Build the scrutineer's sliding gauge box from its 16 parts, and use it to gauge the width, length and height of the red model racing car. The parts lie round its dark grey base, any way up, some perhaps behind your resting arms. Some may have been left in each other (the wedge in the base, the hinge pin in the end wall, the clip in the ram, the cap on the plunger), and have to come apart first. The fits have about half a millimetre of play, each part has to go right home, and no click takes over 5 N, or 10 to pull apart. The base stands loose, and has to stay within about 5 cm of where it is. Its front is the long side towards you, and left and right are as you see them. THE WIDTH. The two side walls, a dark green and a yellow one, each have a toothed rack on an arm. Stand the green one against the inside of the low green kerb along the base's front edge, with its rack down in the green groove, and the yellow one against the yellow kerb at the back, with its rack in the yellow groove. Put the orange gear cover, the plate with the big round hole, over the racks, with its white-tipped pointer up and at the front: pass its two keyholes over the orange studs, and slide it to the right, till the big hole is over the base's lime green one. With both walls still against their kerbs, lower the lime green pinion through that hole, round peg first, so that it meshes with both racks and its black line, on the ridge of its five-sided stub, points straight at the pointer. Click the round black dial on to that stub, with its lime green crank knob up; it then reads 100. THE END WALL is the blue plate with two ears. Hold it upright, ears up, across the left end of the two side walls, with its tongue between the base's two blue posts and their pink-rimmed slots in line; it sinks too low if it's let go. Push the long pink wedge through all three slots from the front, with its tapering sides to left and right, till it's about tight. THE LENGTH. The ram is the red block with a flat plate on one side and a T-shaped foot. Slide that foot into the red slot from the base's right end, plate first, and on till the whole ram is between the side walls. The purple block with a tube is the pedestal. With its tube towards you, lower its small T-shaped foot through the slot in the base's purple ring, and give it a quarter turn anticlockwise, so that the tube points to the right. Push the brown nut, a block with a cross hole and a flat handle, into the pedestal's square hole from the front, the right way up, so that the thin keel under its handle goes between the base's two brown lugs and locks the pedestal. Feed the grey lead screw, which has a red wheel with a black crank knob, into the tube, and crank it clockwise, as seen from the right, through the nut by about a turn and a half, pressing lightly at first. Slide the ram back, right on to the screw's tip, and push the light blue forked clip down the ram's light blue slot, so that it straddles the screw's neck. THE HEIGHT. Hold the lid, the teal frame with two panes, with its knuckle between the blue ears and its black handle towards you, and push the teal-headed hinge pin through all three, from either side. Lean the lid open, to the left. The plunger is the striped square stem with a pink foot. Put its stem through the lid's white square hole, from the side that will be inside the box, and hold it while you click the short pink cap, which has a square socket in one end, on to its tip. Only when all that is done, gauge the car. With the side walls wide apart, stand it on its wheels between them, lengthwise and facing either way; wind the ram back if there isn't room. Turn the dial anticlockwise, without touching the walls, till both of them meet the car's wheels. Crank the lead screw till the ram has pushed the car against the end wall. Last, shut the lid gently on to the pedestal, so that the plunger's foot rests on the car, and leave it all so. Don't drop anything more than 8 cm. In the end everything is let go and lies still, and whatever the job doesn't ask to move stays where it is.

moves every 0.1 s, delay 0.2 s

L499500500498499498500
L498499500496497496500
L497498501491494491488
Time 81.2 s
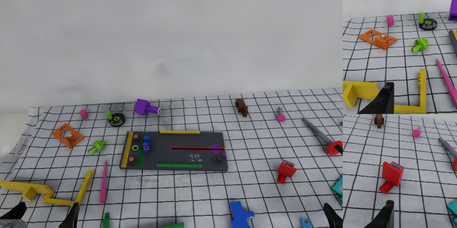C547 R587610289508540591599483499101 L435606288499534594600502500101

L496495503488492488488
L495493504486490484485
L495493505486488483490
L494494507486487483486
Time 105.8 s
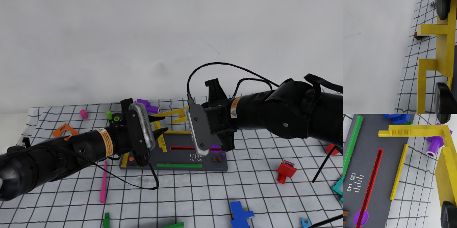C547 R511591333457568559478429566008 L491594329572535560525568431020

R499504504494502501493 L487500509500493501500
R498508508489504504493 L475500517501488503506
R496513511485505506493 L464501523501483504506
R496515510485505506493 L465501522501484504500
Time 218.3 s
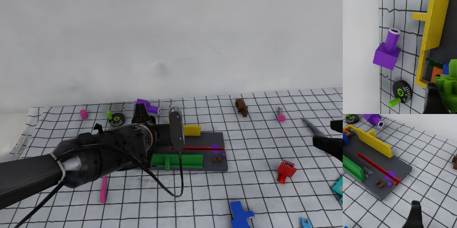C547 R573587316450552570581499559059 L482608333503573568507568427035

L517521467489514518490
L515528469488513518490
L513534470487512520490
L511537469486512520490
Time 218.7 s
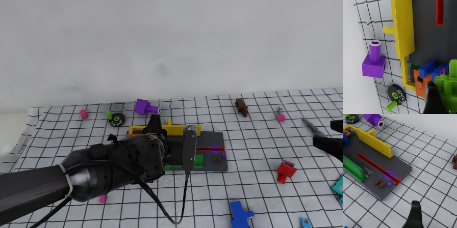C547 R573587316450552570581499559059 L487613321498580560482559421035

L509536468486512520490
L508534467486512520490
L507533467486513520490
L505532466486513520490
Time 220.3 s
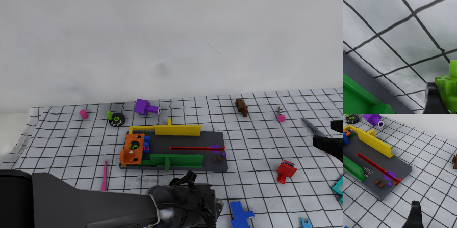C547 R573587316450552570581499559059 L492636302476589540444521420035

L497509496498501503517
L497507496499501502514
L498505497
L499503498
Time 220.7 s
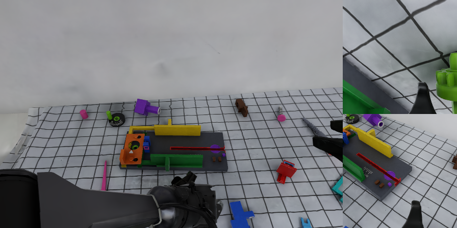C547 R573587316450552570581499559059 L491638302474589539443519420050

hold
L502497498
L502493496
L504484492
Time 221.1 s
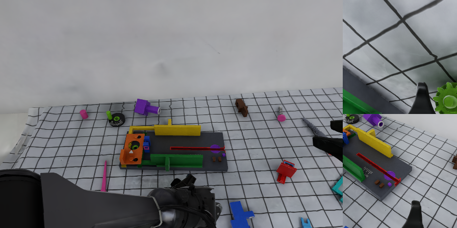C547 R573587316450552570581499559059 L491638301474589539442518420050

L506475490
L506472490
L506474492
L503482495
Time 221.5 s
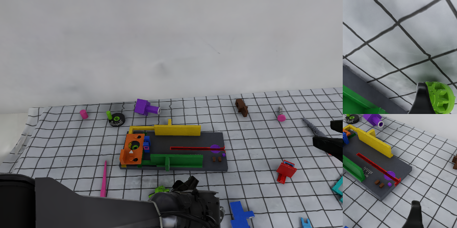C547 R573587316450552570581499559059 L492634298474588539441518421050

L502488497
L502492499
L502492500
L502492500
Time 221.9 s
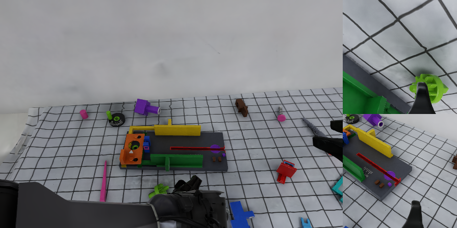C547 R573587316450552570581499559059 L493632297473588539441517421050

L501493500
L501494500
L501496500
hold
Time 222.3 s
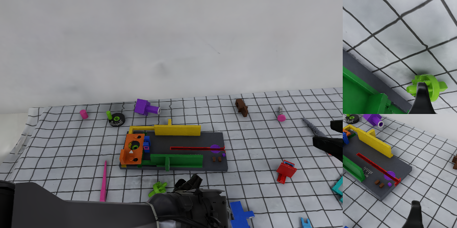C547 R573587316450552570581499559059 L493630297474588539442518421050

hold
hold
hold
hold
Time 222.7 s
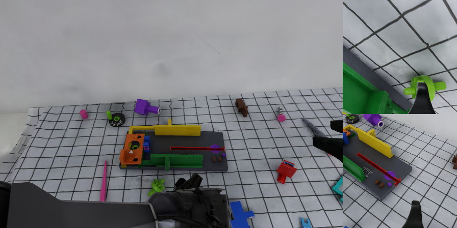C547 R573587316450552570581499559059 L493630297474588539442518420050

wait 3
L497500500499498499500
L495500500499495498500
L491499500498488495493
L486499500497482493493
L483499500497477492490
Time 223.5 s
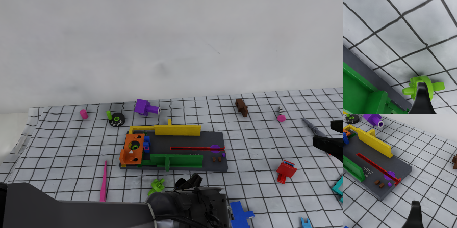C547 R573587316450552570581499559059 L493629296475590537447519417046

L482499499497476491493
L482499498497475492491
L482500497497475492494
L483500496496475492493
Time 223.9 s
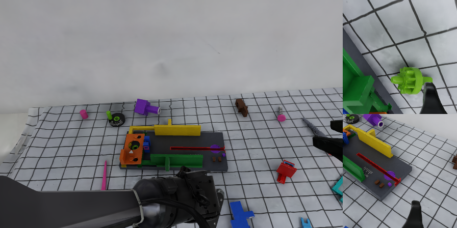C547 R573587316450552570581499559059 L489627297477593528472521406035

L483500495496475492500
L484500495496475492500
L485500495496475492500
L486501495496475493500
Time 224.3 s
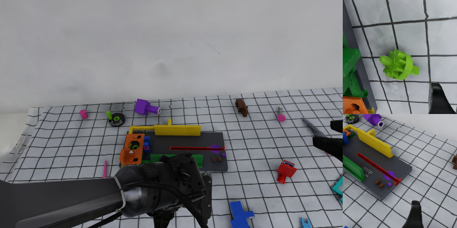C547 R573587316450552570581499559059 L486626296480596519499520402029

L487502495496475494500
L488504495495475494500
L488506495494475495500
L489507495494474495500
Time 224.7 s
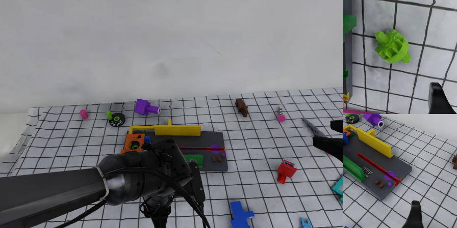C547 R573587316450552570581499559059 L484625295484598511526515405029

L490507495494474496500
L491507495494474496500
L491507495493475496500
L492507496493475496500
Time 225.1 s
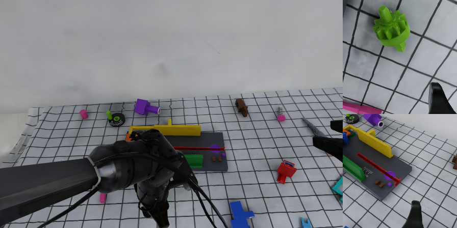C547 R573587316450552570581499559059 L482626295487599503548509413029

L493507496493474496500
L493506496493474496500
L494506496493474496500
L494506496493474497500
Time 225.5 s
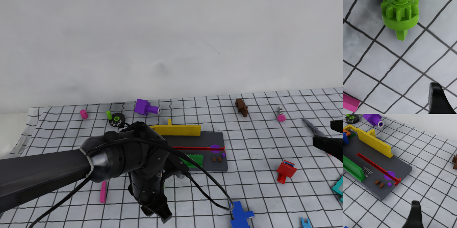C547 R573587316450552570581499559059 L481626295494600494570501428029

L495506497493474497500
L495505497492474497500
L496505498492474496500
L496505498492475496500
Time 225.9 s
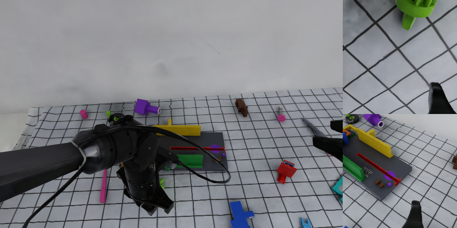C547 R573587316450552570581499559059 L481626295502599487588492453029

L497505499492475497500
L497504499492475497500
L497504500491474497500
L497504501491474497500
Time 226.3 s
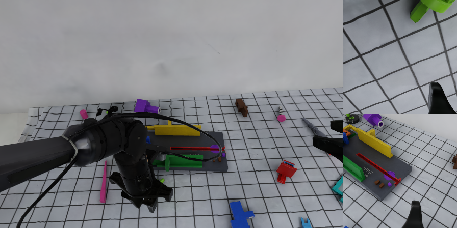C547 R573587316450552570581499559059 L481626296510598483596486474029

L498503501491474497500
L498503502490475497500
L498503502490475496500
L498503503490475496500
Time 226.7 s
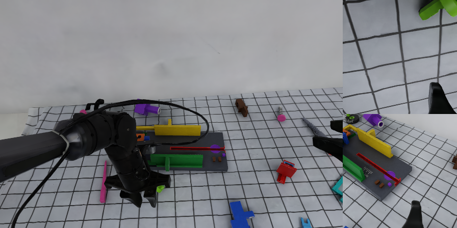C547 R573587316450552570581499559059 L481625298521596480598480505029

L498503504490474496500
L498502505490474496500
L498502505489475496500
L498502506489475496500
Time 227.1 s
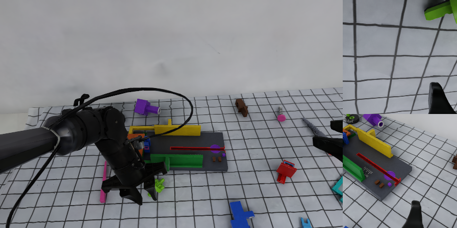C547 R573587316450552570581499559059 L481623301530593480593476529029

L498502507489475496500
L498501508489475496500
L497501507489477496500
L497503504491483497500
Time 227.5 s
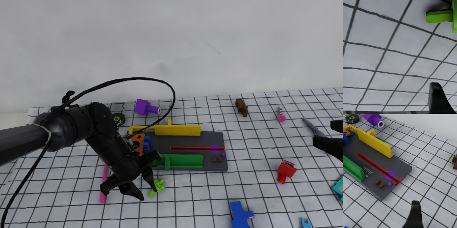C547 R573587316450552570581499559059 L481622304540590481581475554029

L497503504492485497500
L497503504492485497500
L497503505491484497500
L497504502492488498500
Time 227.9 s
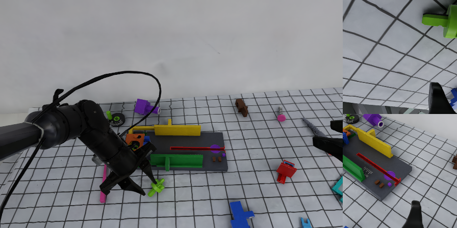C547 R573587316450552570581499559059 L480620307547587484569475568029

L497505501493490498500
L496505501494491498500
L497505501495492499500
L497506499495495500500
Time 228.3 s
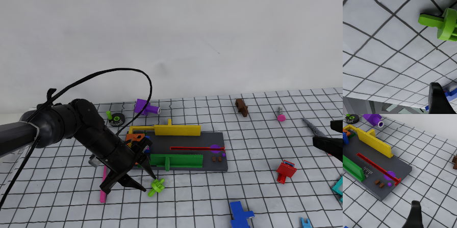C547 R573587316450552570581499559059 L480619309551585486561476576029

L497507498496497500500
L497507498496497500500
L497507498496498500500
L497507498496498501500
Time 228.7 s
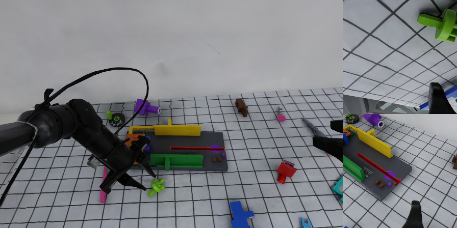C547 R573587316450552570581499559059 L480619309552584486558477578029

L498506497497498501500
L499504498
L499502499
hold
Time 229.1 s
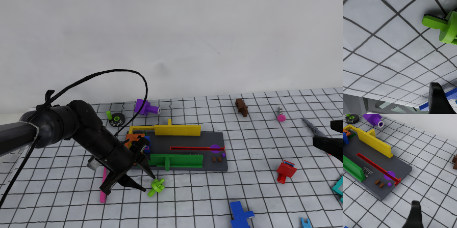C547 R573587316450552570581499559059 L479621308552584484557480580029

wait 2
R497502501499497499500 L498498502503502499500
R493503502498495498500 L495496503505503498500
R486506504496489495500 L491492506511507496504
R480510505494483492500 L488487507516510494500
R477513507493481490500 L486483509521513493506
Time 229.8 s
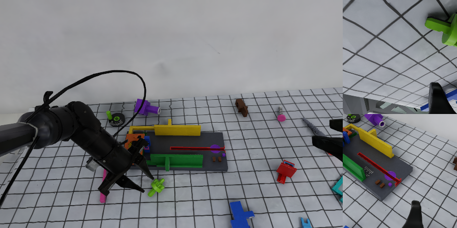C547 R571586316448553567578498563059 L478621309553584485558477578030

R476515507492480489500 L485482509523513494500
R475516507493480489500 L484482509523514495505
R475516507494480488500 L484482508524513496500
R474517507495480487500 L484482508524513497506
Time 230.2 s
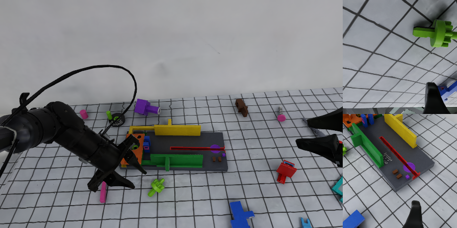C547 R562591319440565547558495581059 L472616311558581496566456561037

R474517507496480487500 L484482507524513497500
R473518507497480487500 L484482507525513499506
R471519507497480487500 L484483506525513499500
R469519506498481487495 L484483506525512501505
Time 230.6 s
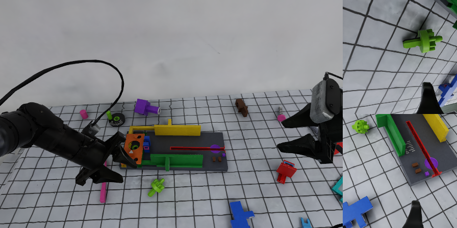C547 R552595320440574528535493593059 L467611312561579507571441539045

R469519506499481487495 L484483506525512501500
R467519506501481486500 L484483505525512503505
R466519506502480486500 L484483505525512504500
R464520505503480486500 L485484504525511505506
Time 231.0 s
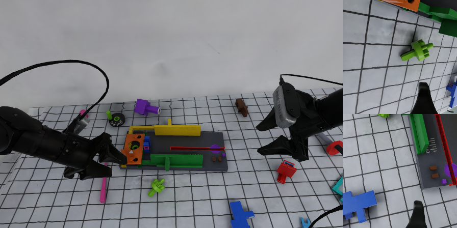C547 R541601322446583514511491599055 L461607313563576518574435515050

R463520504503480487500 L485484503525511505500
R462520503504481487500 L485485503524511506505
R461519502505481488500 L485485503524510507500
R473514501504487491500 L490488503518507506500
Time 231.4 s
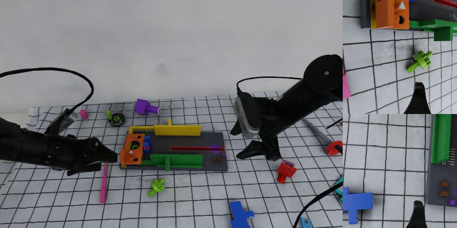C547 R529607322456590504486488598055 L456603313562573529577437490057

R472514500505488492500 L490489502517507506500
R468514499506487492500 L489488502518507507500
R472512500506488493500 L490489502516506506500
R469513498506487493500 L490489502516506507500
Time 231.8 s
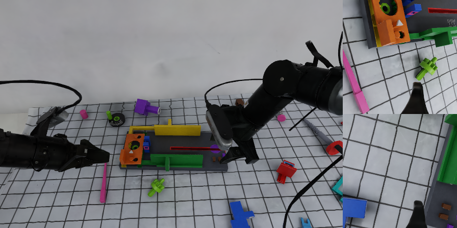C547 R520611321463593502471486595055 L453601313561571536579444476057

R466514497507486493500 L490489501517506508500
R469513498506488493500 L491490501516506507500
R467514494507488493500 L490489501516506508500
R465514492508487494500 L490489501517506509500
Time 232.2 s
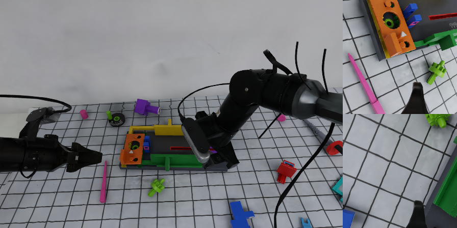C547 R509615319470595502453484587055 L450599313559568544580455461057

R467513492507488494500 L491489501515506509500
R468512492507488495500 L492490501515505509500
R471510493507490496500 L492491501513504508500
R474509492506491496500 L493491500512504507500
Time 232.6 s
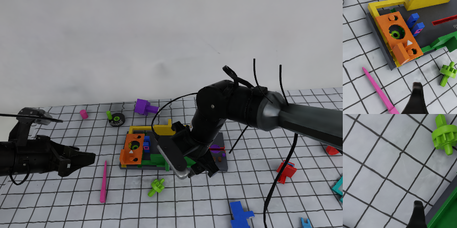C547 R499619316476597504440482578055 L447597312556566550581468451057

R477507494506492497500 L493492501510503507500
R482506496505494498500 L495493501509503506500
R486505497504495498500 L495493500509503506500
R488505497504496499500 L495492500510503506500
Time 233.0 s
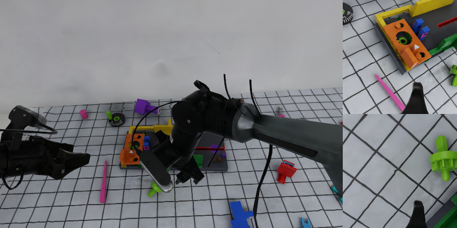C547 R492622313479598506433481572055 L445596312554565554581478445057

R488504497503497499500 L495492500510503507500
R489504497503497499500 L495492500509503507500
R489503498503497500500 L496493500509503506500
R493503499503498500500 L495493500509502506500
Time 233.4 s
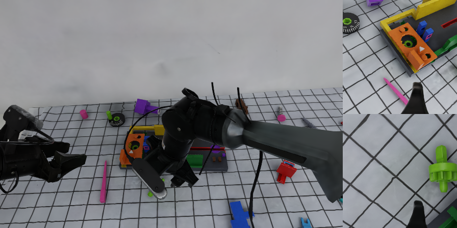C547 R490623312480598507430480569055 L443595312552564557580486442057

R495502500 L495493500509502506500
R496501501 L497493501507502505500
R496501501 L498494501505501503500
R497502501 L500495501503500502500
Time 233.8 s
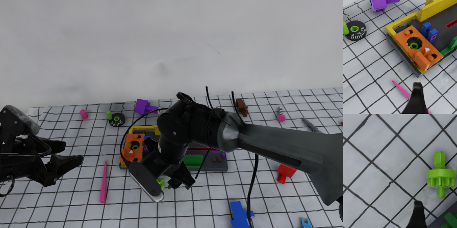C547 R489623312480598508429480568055 L442594311551562560579494439057

R497502501 L500495501503500502500
R497501501 L500495501
L500496501
L500497501
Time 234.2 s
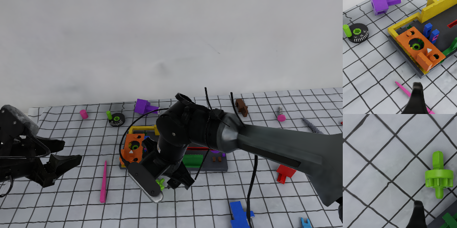C547 R488623312480597509429479567055 L441593311550562561579496439057

L500498501
hold
hold
hold
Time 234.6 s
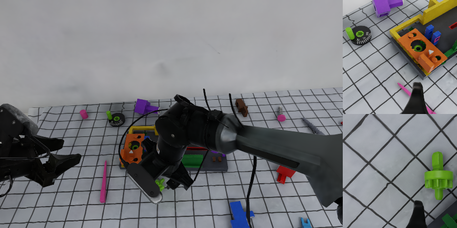C547 R488623312480597510429479567055 L441593312549561562579498439057

hold
R499501499501500498500
R499501497502501496500
R497502494505502492500
R498503492506503490500
R499503492505503490500
R500502494506504490500
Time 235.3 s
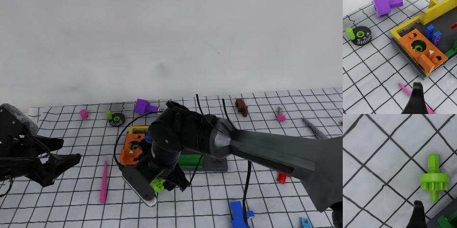C547 R485624311484598515429478567055 L441593312549561562579498439057

R500500495508505491500
R500499495508505491500
R501498496507505493500
R502498497506504494500
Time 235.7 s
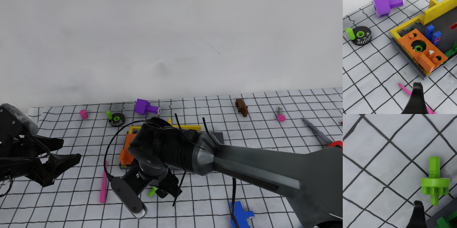C547 R483624310493597524430478568055 L441593312549561562579498439057

R504499499503503495500
R504499500501502497500
R505500500
R505500500
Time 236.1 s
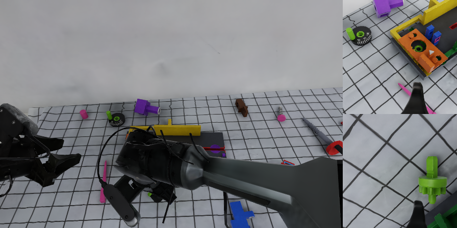C547 R483623309497596530431477568055 L441593312549561562579498439057

R505500500
R505500500
R504500500
R503500500
R502499500
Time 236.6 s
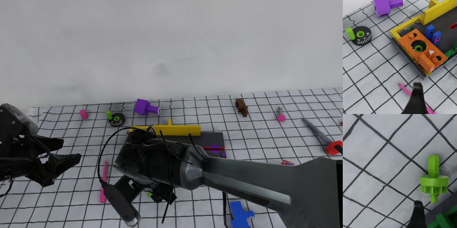C547 R483624309499596529431478569055 L441593312549561562579498439057

hold
hold
hold
hold
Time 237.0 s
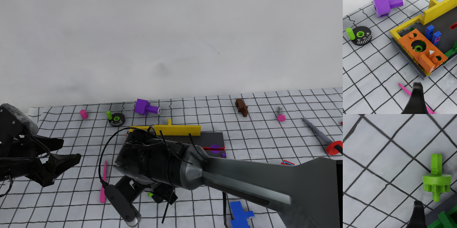C547 R484624309499596529431479569055 L441593312549561562579498439057

R500503502
R500508504
R500518506
R500528508
R500535511
R499537512
R499532511
R499527509
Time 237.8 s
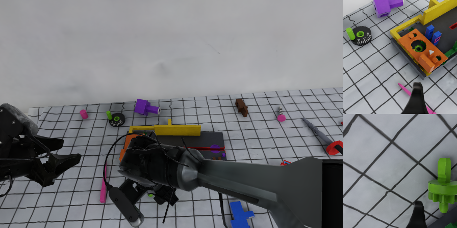C547 R484632311501596529431480569055 L441593312549561562579498439057

R499519506
R498513505
R498508503
R499505502
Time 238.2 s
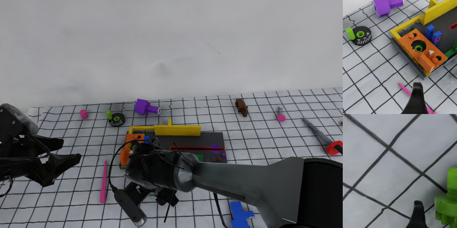C547 R485639313501596529431480569055 L441593312549561562579498439057

R499504502
R499503502
R499503501500500500460
R500503501500500500460
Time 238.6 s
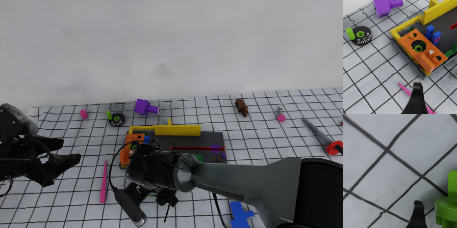C547 R484639313500596529431479569055 L441593312549561562579498439057

R500502500499500500460
R500501500500500500467
R500501500500500500467
R500501500500500500467
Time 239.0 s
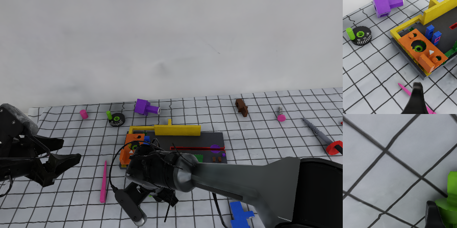C547 R484640313500596529431479569035 L441593312549561562579498439057

R500495500
R500490499
R501481499
R500472498
R500474498
R500480498
R500488497
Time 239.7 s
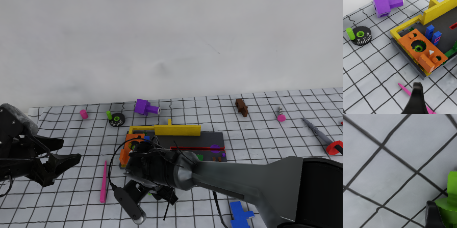C547 R484636314500596530431478569035 L441593312549561562579498439057

R500491497
R500491497
R499491497
R499492497
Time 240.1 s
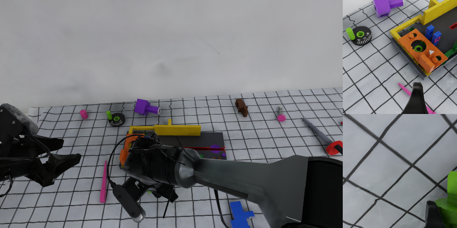C547 R484635314500596529431479569035 L441593312549561562579498439057

R499495498
R500498499
hold
hold
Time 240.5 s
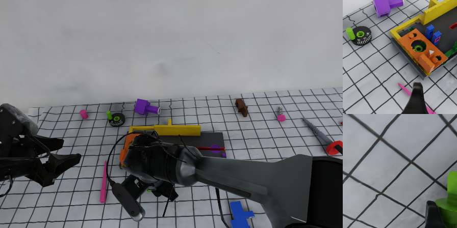C547 R484633314500596529431479569035 L441593312549561562579498439057

hold
R500493499 L502499501498499497500
R500487499 L505499502496498494500
R500473499501499502490 L509498504493495489500
R500463500502499505490 L512497507490493485500
R500470500502499505490 L509497507492495487500
